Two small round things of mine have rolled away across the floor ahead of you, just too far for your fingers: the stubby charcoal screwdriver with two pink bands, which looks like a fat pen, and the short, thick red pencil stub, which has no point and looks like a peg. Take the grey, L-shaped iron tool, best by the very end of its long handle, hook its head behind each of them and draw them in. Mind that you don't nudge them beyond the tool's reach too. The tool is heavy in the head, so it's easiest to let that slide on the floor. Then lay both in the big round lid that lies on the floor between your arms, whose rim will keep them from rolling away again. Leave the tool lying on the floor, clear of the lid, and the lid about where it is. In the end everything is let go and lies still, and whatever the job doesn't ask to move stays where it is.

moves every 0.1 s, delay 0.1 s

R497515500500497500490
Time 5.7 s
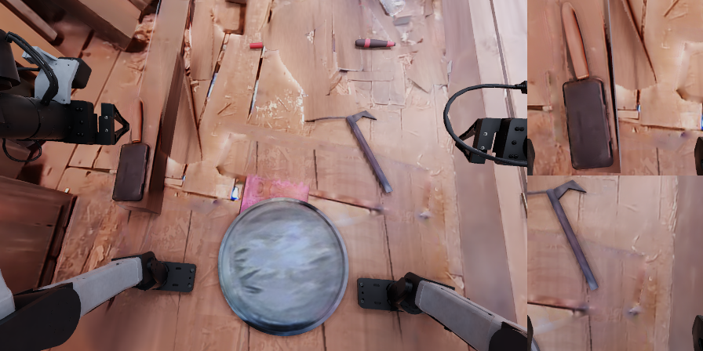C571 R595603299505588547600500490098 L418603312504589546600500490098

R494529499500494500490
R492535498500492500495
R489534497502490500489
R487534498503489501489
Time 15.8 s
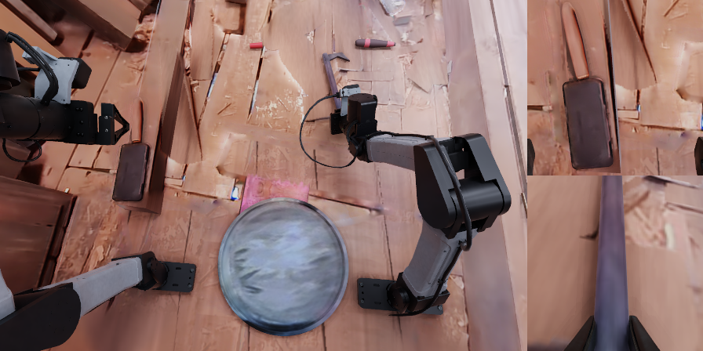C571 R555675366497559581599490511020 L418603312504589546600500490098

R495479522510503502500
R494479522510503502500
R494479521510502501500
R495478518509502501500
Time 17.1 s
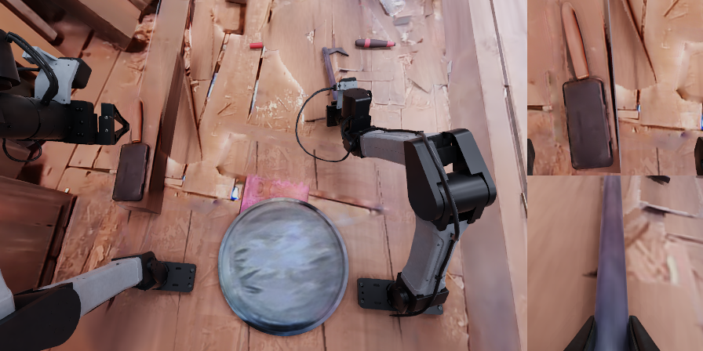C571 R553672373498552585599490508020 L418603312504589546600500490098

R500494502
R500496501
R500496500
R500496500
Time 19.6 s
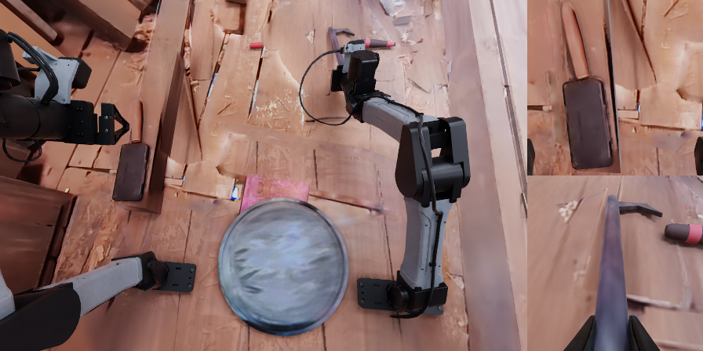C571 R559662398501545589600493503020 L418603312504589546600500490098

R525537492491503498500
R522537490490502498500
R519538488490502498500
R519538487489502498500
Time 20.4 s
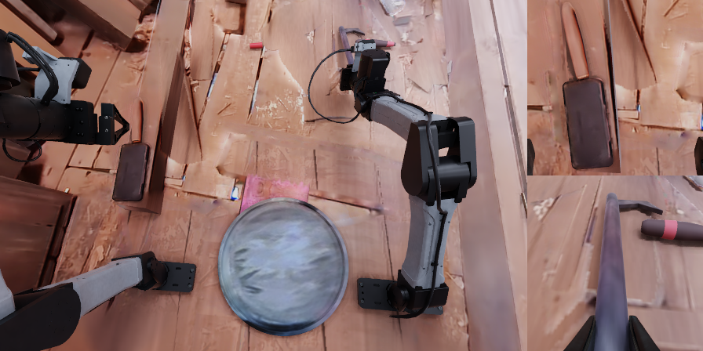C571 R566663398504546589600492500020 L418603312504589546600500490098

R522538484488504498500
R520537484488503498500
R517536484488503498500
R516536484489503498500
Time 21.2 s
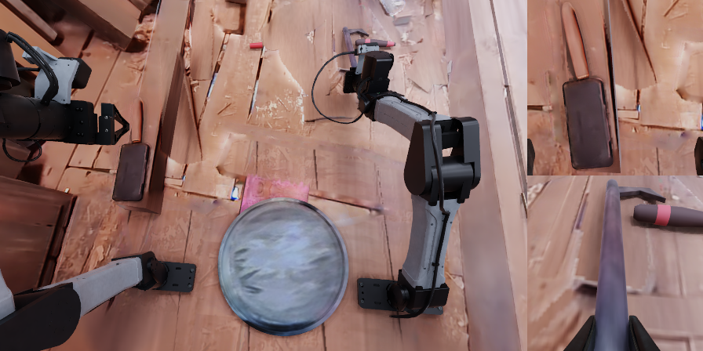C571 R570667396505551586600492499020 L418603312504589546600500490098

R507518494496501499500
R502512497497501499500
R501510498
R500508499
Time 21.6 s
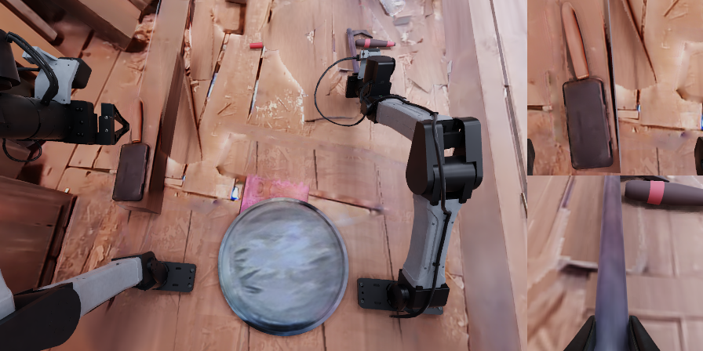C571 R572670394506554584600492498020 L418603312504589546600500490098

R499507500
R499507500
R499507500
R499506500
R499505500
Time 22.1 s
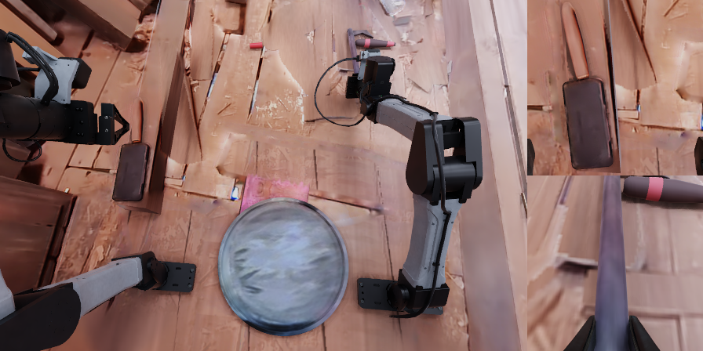C571 R572670394507554584600492497020 L418603312504589546600500490098

R498504500
R498502501
hold
R498499501
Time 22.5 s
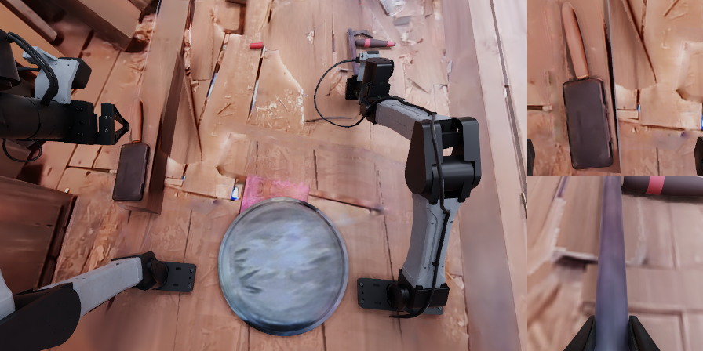C571 R572672394507555583600491497020 L418603312504589546600500490098

R498497501
R498497501
R498497501
R498497501
R498497501
R498497501
R499497492
R500497484
R502497472
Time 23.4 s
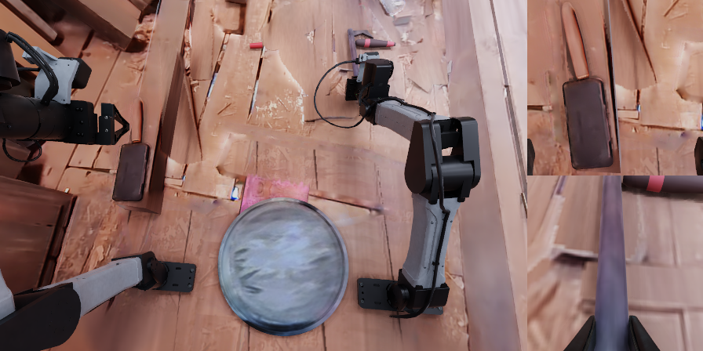C571 R573674393508555583600491497020 L418603312504589546600500490098

R503490465
R503481461
R503481460503498501500
R502481470503498501500
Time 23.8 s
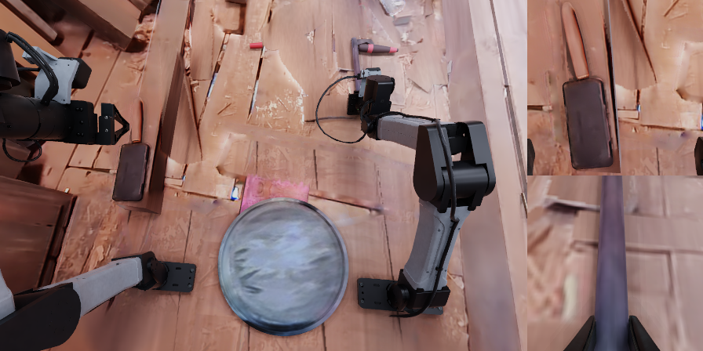C571 R574677381510557582599490495020 L418603312504589546600500490098

R504481470503498501500
R505481466504498502500
R505481469504498502500
R505482469504498502500
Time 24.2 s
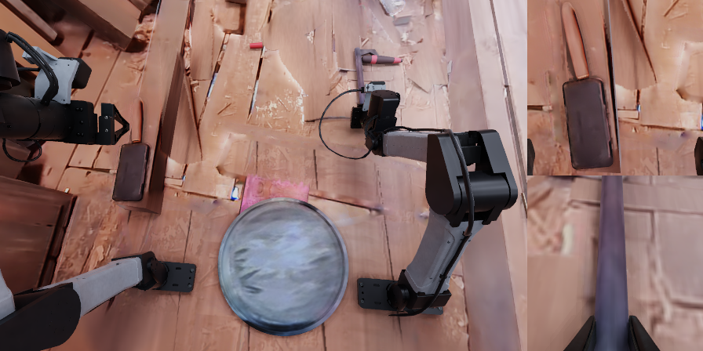C571 R576677369510557581599489495020 L418603312504589546600500490098

R505481466504498502500
R504481470504498502500
R503481469504498502500
R503481467504498502500
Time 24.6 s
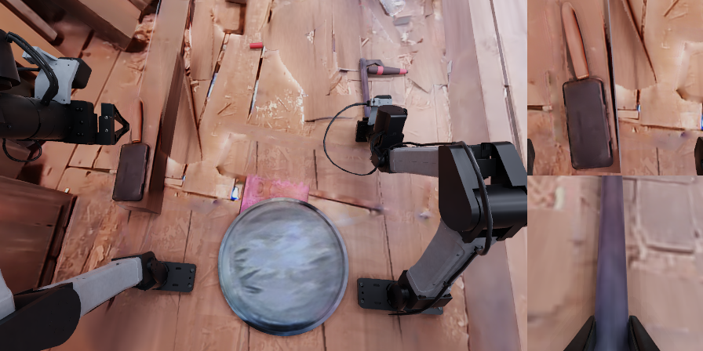C571 R578677358511558581599489494020 L418603312504589546600500490098

R503481471504498502500
R503482471505498503500
R504482468506498503500
R502482472505497503500
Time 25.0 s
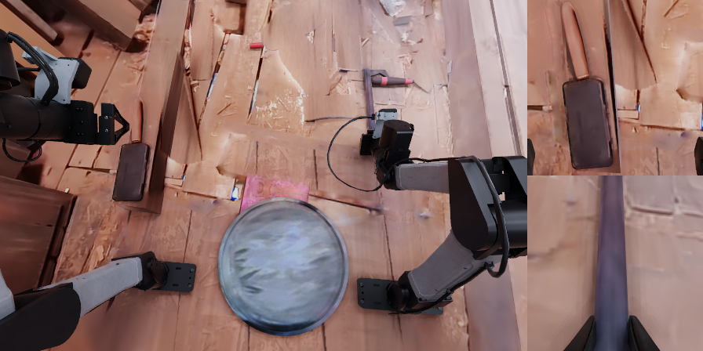C571 R580677348512558580599488494020 L418603312504589546600500490098

R502482471505497503500
R502482468506497503500
R501482473506497503500
R500481472506497503500
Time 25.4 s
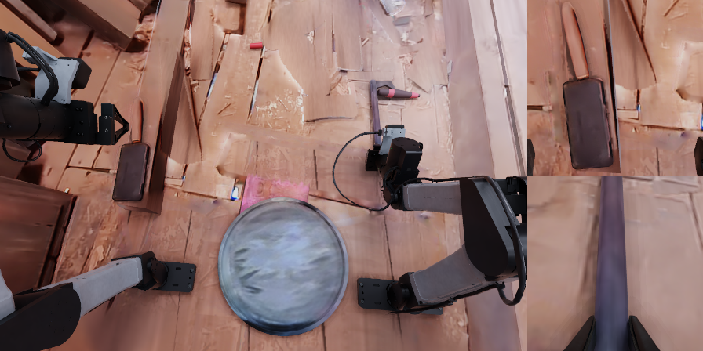C571 R583677334513559580599488493020 L418603312504589546600500490098

R500482471506497503500
R500482475506497503500
R499482480507496503500
R498482483507496502500
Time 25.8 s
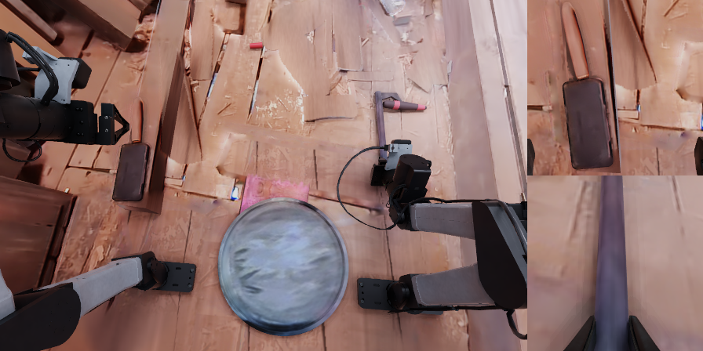C571 R585677323513560579599488492020 L418603312504589546600500490098

R497483484507496502500
R496482490507496503500
R496483493507496503500
R496483495507496503500
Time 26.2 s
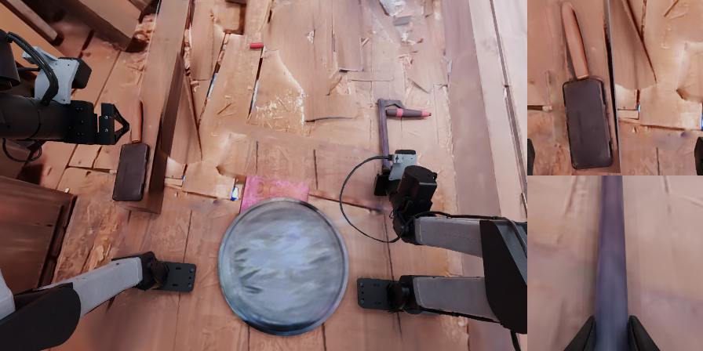C571 R586676316514559579599488492020 L418603312504589546600500490098

R496483495507496503500
R495484496507496503500
R495484496507496503500
R495485497507497503500
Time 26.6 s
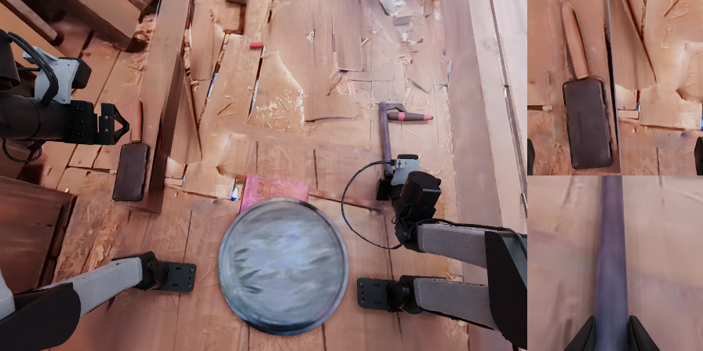C571 R587676313514559580599488492020 L418603312504589546600500490098

R495485498506497503500
R494485500506497503500
R495485502506497503500
R495485504507497503500
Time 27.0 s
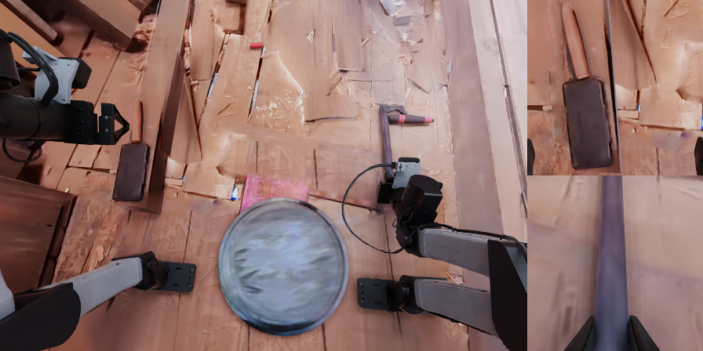C571 R587676311514559580599488492020 L418603312504589546600500490098

R495486504507497503500
R495486504506497503500
R495486504506497504500
R494486506506497503500
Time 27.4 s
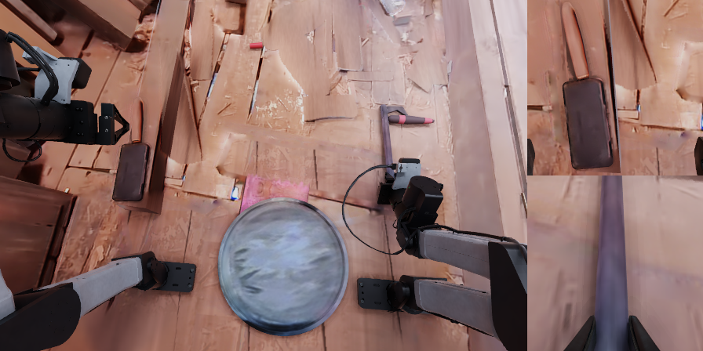C571 R587675311513558580599488492020 L418603312504589546600500490098

R495489505505497503500
R496493504503498502500
R496496503502498502500
R496498502
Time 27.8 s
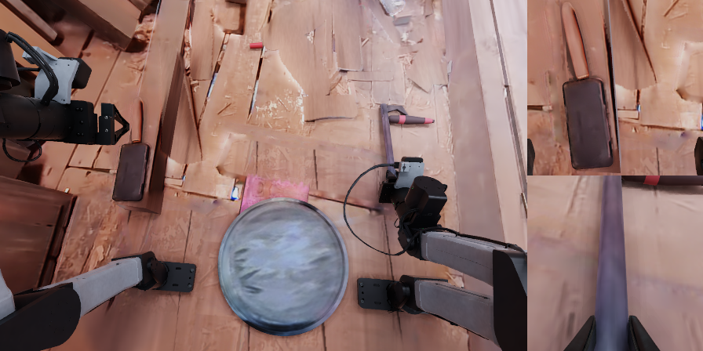C571 R586673311512556582599490493020 L418603312504589546600500490098

R497499501
R497500501
R498500501
hold
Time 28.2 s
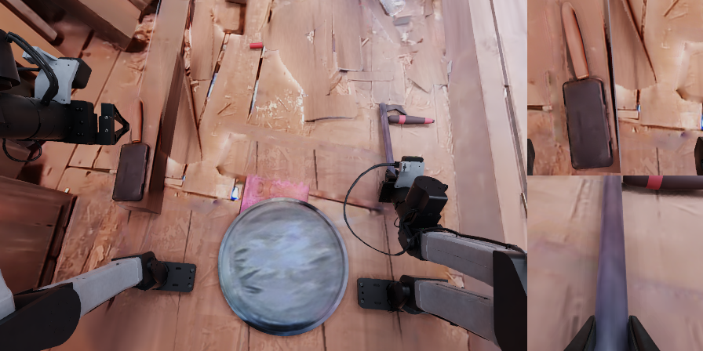C571 R586672312511555583599491493020 L418603312504589546600500490098

hold
R485497506501496500500
R472494512501493500500
R466492516502492500500
R464490522503492500500
R466492524503493499500
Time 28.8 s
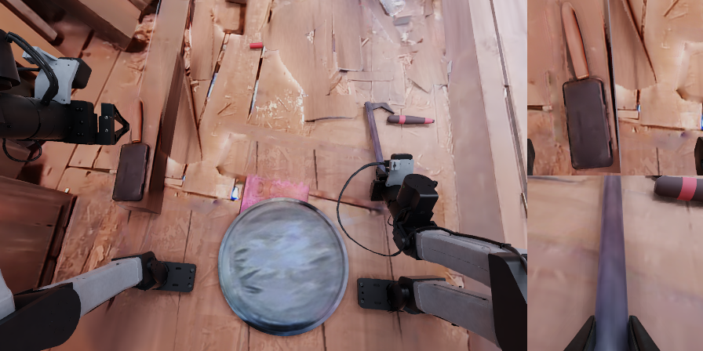C571 R577671314503554584600492502020 L418603312504589546600500490098

R470493524502495499500
R470494525502495499500
R469494528503495498500
R472496527503495498500
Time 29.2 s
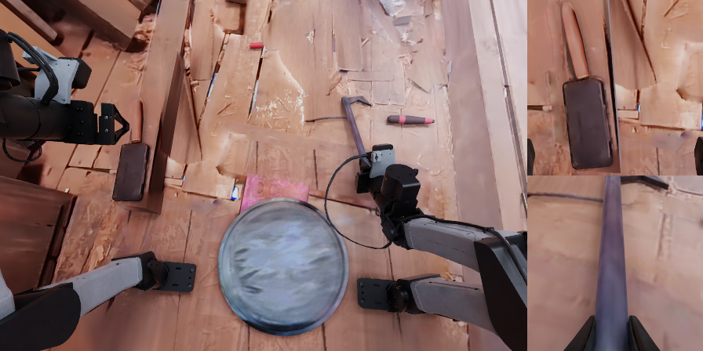C571 R566669321493552585599493512020 L418603312504589546600500490098

R471497528503494498500
R469498529503493499500
R469499528503493499500
R466499528503491499500
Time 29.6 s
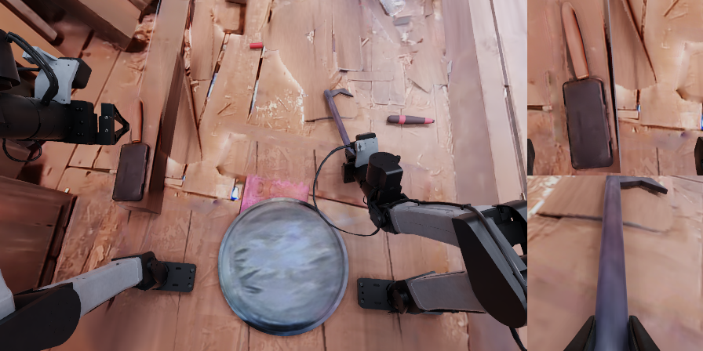C571 R556669329487550586598493519020 L418603312504589546600500490098

R464499529503490498500
R465499527503490498500
R463499526503489498500
R461500527502489498500
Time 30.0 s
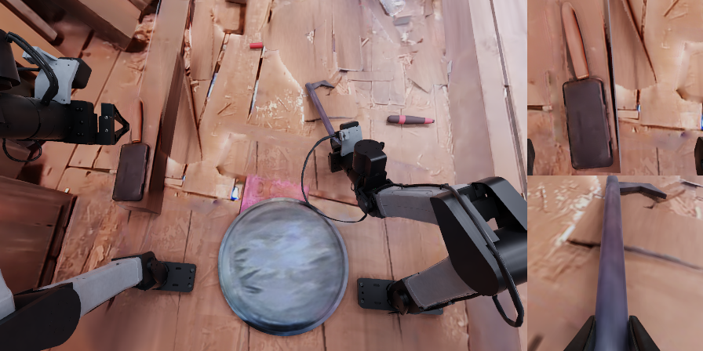C571 R546668337478547585596493528020 L418603312504589546600500490098

R463501526502490498500
R462502525502489498500
R462504525502489498500
R464503525502489498500
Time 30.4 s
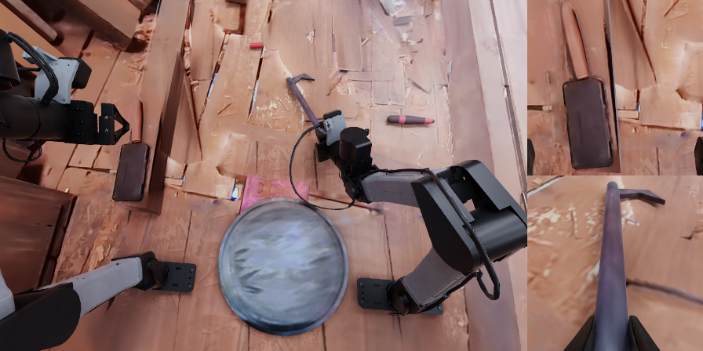C571 R535667346469545584593494537020 L418603312504589546600500490098

R462504524502489498500
R460505524502488498500
R462506523502489498500
R461507523502488498500
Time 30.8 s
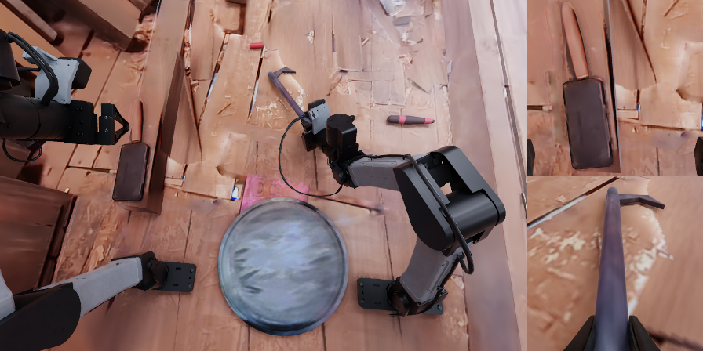C571 R524667354460542581588494546020 L418603312504589546600500490098

R461508522502489498500
R463509521501489498500
R472509513501492497500
R476509510501492497500
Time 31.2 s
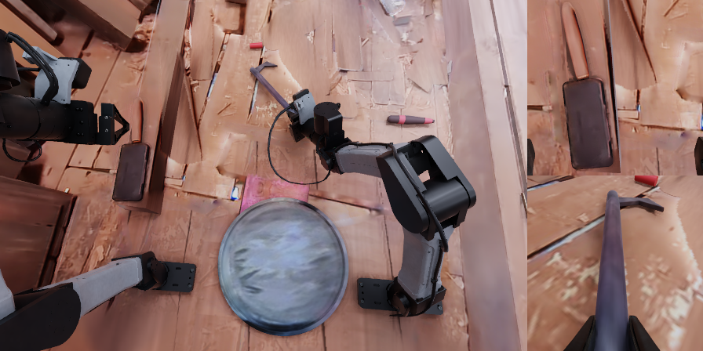C571 R514667362452540578583494555020 L418603312504589546600500490098

R478509510501493497500
R478509510501494497500
R479509508500494497500
R482509507500495497500
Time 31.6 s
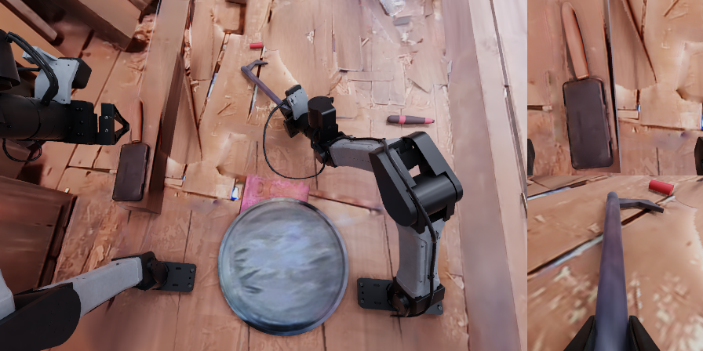C571 R509667365448539576580493559020 L418603312504589546600500490098

R484510506500495498500
R485510505501496498500
R485510505500496497500
R485510504500496497500
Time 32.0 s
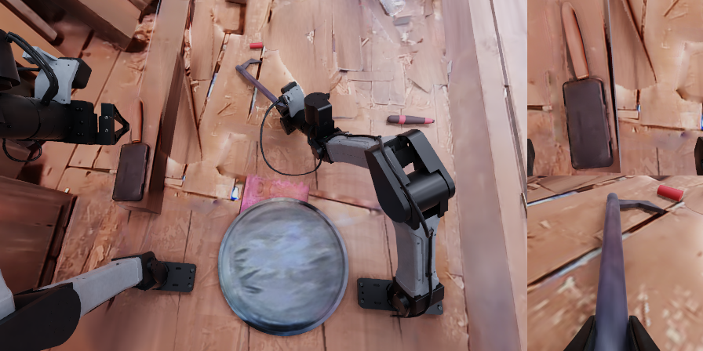C571 R506667367445538574579494561020 L418603312504589546600500490098

R486510503500496497500
R488511501500497497500
R490511500500498497500
R491511500500498497500
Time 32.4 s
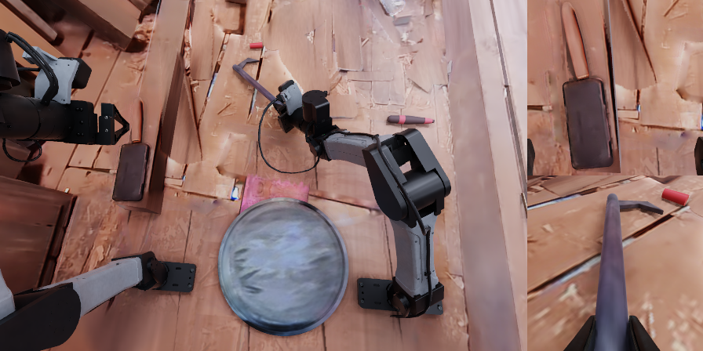C571 R505667369444538573578493563020 L418603312504589546600500490098

R492511500500498497500
R492511500500498497500
R492511500500498497500
R494510499500499497500
R496509498
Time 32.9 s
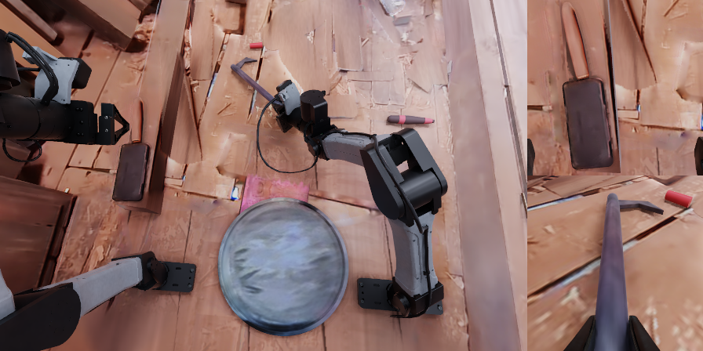C571 R503668369443538573577493564020 L418603312504589546600500490098

R499509498
R500508498
R501507498
R501507499
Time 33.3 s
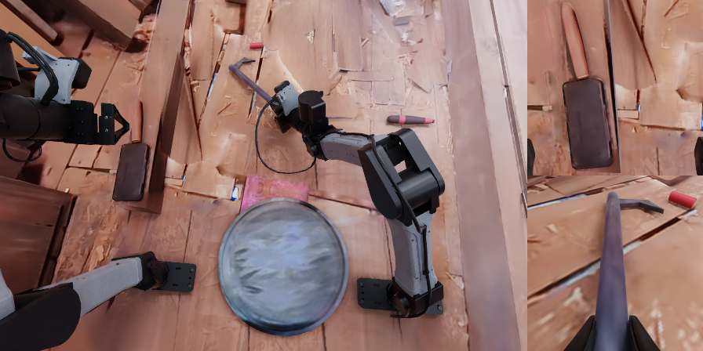C571 R502668369443538573576491564020 L418603312504589546600500490098

R501507499
R502506499
R502505499
R501504499
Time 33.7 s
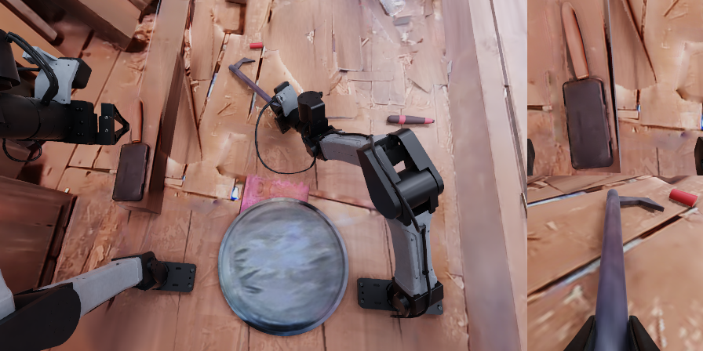C571 R502669369443538573576491564020 L418603312504589546600500490098

R501503499
R501502499
R501502499
R501501499
R501501499
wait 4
R501501499
hold
R493501512
R484502524
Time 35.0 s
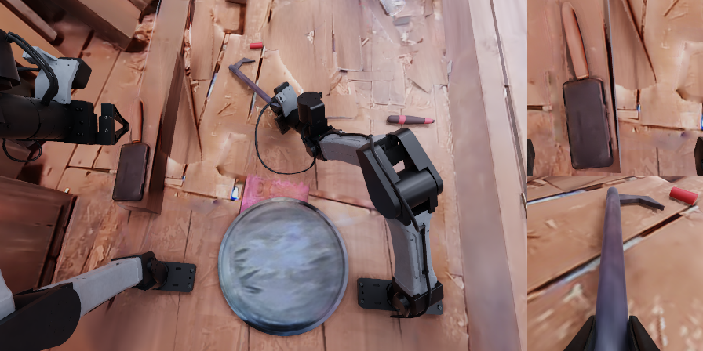C571 R502670369444539573576491564020 L418603312504589546600500490098

R482500527
R480496531
R479493535
R483491531502501502500
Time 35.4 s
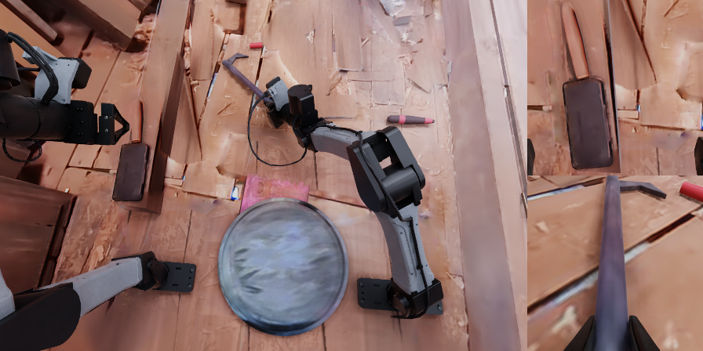C571 R496673376444542571576491565020 L418603312504589546600500490098

R485489532503501503500
R485487535503501503500
R493486537504503503500
R502484534504504503500
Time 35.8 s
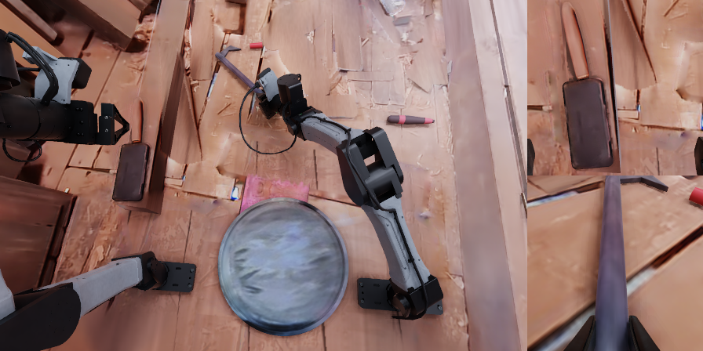C571 R490675385444544570575492565020 L418603312504589546600500490098

R515482530504506503500
R523482528504507503500
R528482526504508503500
R529482525504508503500
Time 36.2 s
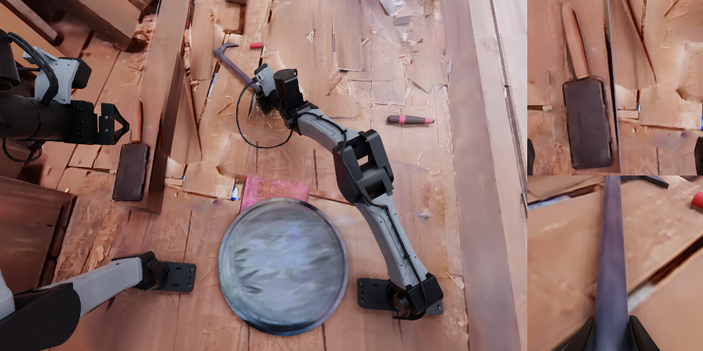C571 R489676389444544570575492565020 L418603312504589546600500490098

R531482525503509502500
R532482524503509502500
R531482523503509502500
R531483522503509501500
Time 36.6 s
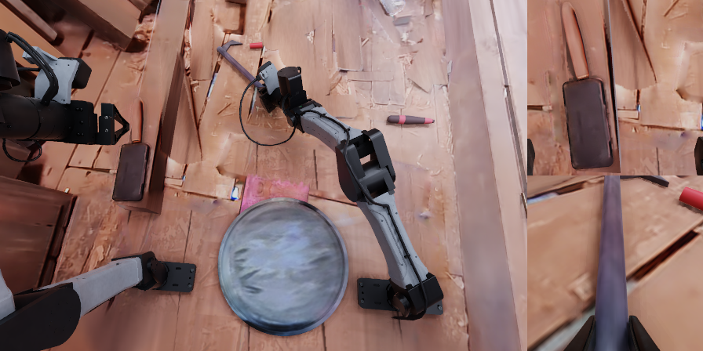C571 R492676391445545570576492564020 L418603312504589546600500490098

R531483522502509501500
R531483522502509501500
R532483522502510501500
R531483522503510501500
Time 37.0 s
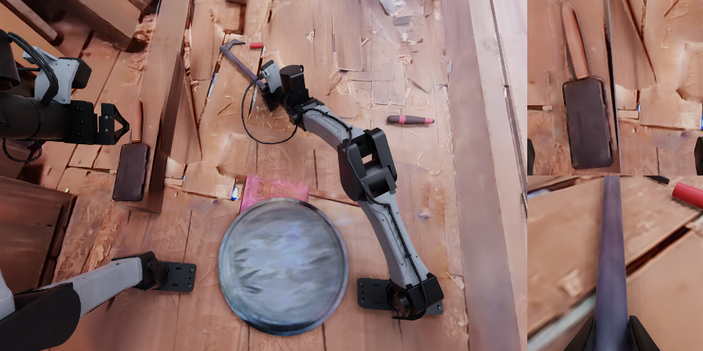C571 R494676391446546570577493564020 L418603312504589546600500490098

R529483521503509501500
R527482520503509501500
R526482520504509501500
R526482520504509501500
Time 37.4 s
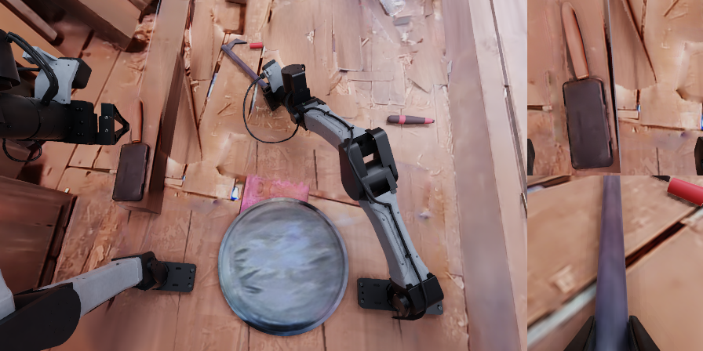C571 R495676392447547570577493563020 L418603312504589546600500490098

R526482520504509501500
R523482519504508501500
R516483515504506502500
R504483508504503502500
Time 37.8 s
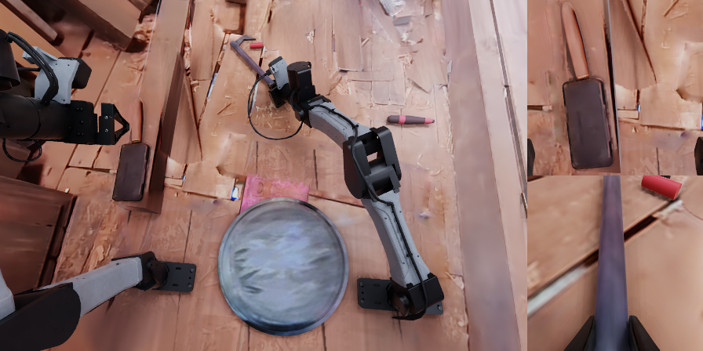C571 R502676396452548574581492558020 L418603312504589546600500490098

R492486501503499502500
R485488497503496503500
R486488497503496502500
R487489497502496502500
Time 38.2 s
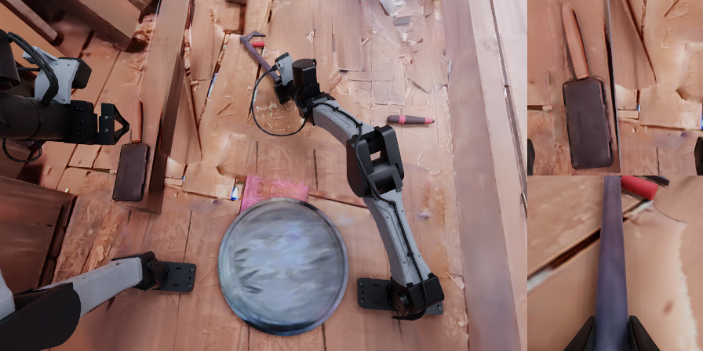C571 R506675398456547577584491554020 L418603312504589546600500490098

R489491497501497502500
R490492497501497502500
R491494497501497501500
R493495497501497501500
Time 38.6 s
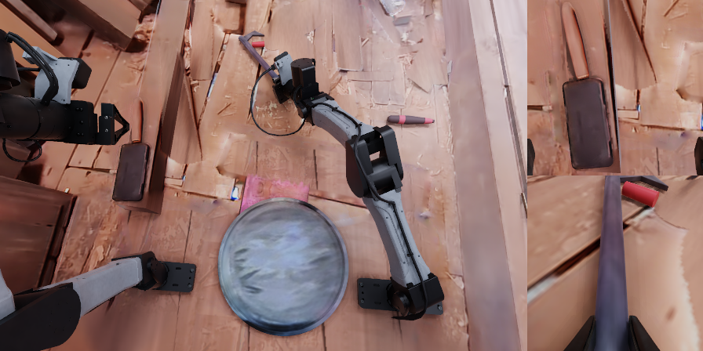C571 R505674398455546577584491554020 L418603312504589546600500490098

R495495498
R497496498
R498497499
R499497499
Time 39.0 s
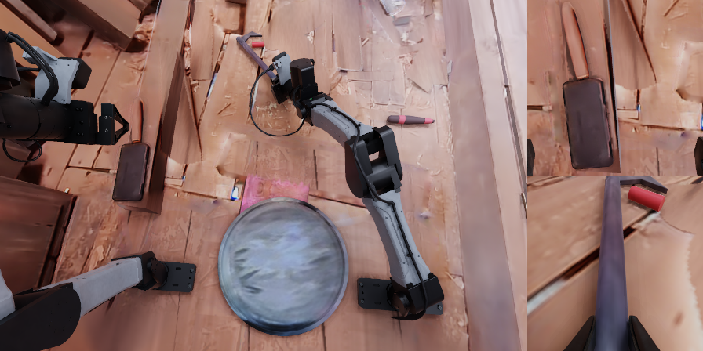C571 R503673398454545576583491555020 L418603312504589546600500490098

R499497499
R500498500
R500498500
R500498500
R500498500
R500498500
R500498500
R500498500
R500498500
R505498492499501500500
R509498484499502499500
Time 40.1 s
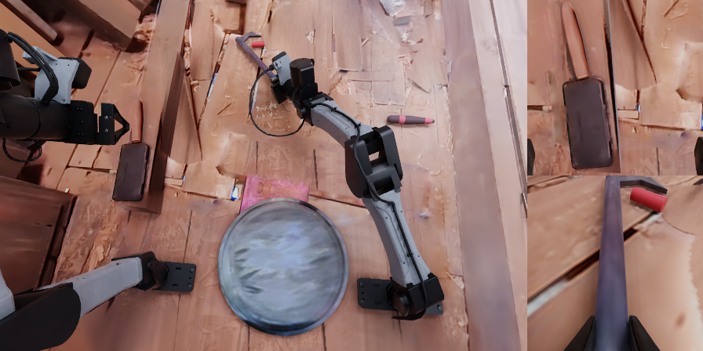C571 R503673397453545576583492556020 L418603312504589546600500490098

R514500473498504499500
R517501468498506498500
R520503463497507498500
R522506461497509498500
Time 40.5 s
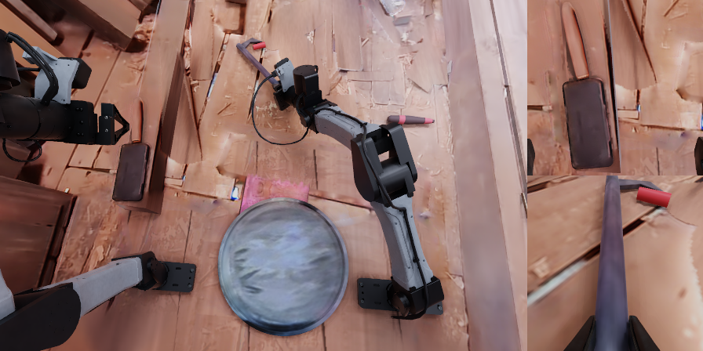C571 R505671388452545576582491557020 L418603312504589546600500490098

R522508469497510498500
R523511469496511498500
R525512465496511498500
R525513469496511498500
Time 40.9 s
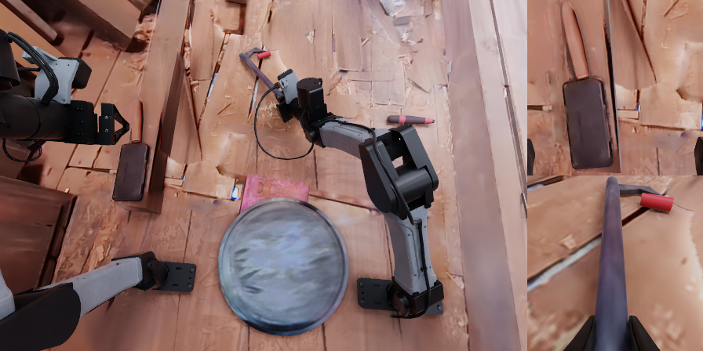C571 R507669377454545576583491555020 L418603312504589546600500490098

R526514468495511498500
R527515465495512498500
R526515468495512498500
R526516467496512497500
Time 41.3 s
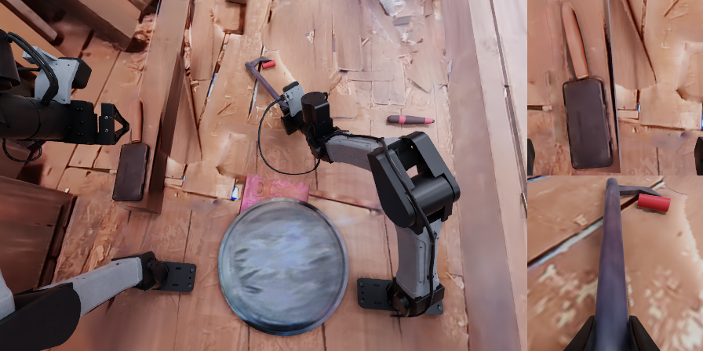C571 R511668366457546577585492552020 L418603312504589546600500490098

R528518463496512497500
R528518467495512497500
R528517466495512497500
R530518463495513497500
